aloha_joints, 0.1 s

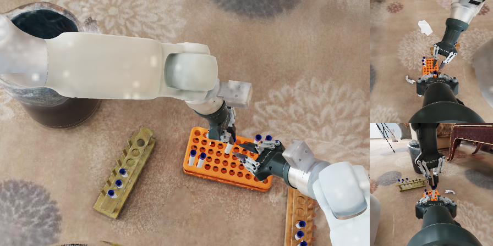R joints -48 60 -5 87 2 -22 -42, 456 -26 205, 29 67 -69, 92 -39 2, 24. L joints -14 -62 77 -82 -43 36 30, 464 -6 236, 2 -34 -94, -100 -4 -1, 14. Camera 87 -15 1212, 36 12 -92, 31 -95 0
[-0.248, -1.081, 1.342, -1.439, -0.758, 0.633, 0.526, 0.14, -0.835, 1.052, -0.089, 1.510, 0.042, -0.380, -0.726, 0.24]

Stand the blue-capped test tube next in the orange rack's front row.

[-0.275, -1.089, 1.384, -1.439, -0.805, 0.614, 0.503, 0.00, -0.837, 1.085, -0.089, 1.455, 0.046, -0.302, -0.708, 0.25]
